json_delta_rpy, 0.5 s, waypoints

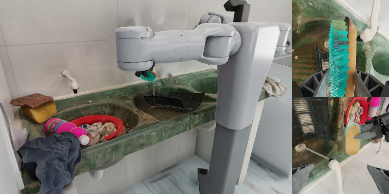R 383 7 264, 27 69 -67, 4 69 72, 82. L 394 175 171, 38 -54 -75, 13 -77 63, 32. Camera -433 753 454, 77 -51 -38, -55 -83 0

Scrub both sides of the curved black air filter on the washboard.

{"right": {"position": {"x": 5.9, "y": 66.6, "z": -40.4}, "rotation": {"roll": -4.5, "pitch": -3.5, "yaw": 8.0}}, "left": {"position": {"x": -24.7, "y": -46.6, "z": 4.2}, "rotation": {"roll": -10.5, "pitch": -5.5, "yaw": -11.7}, "grip": 0.00}}
